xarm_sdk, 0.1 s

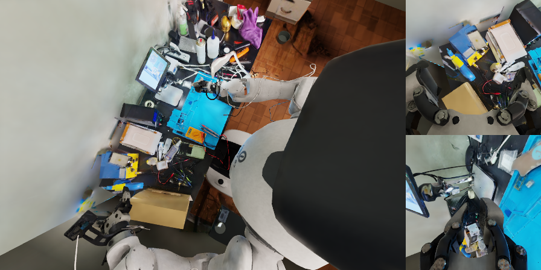R 438 -286 116, 90 8 -42, -41 -12 -90, 17. L 458 345 351, 78 -22 -58, -28 -96 -1, 120. Camera 236 33 895, 5 -10 -99, -90 -44 0
right.set_servo_cartesian([437.9, -285.7, 116.1, -114.8, -4.5, -82.9])
right.set_gripper_position(117)
left.set_servo_cartesian([457.8, 344.7, 350.7, -179.3, -54.4, -16.9])
left.set_gripper_position(850)

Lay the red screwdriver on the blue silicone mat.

right.set_servo_cartesian([430.7, -295.2, 111.9, -118.6, -12.4, -78.4])
right.set_gripper_position(112)
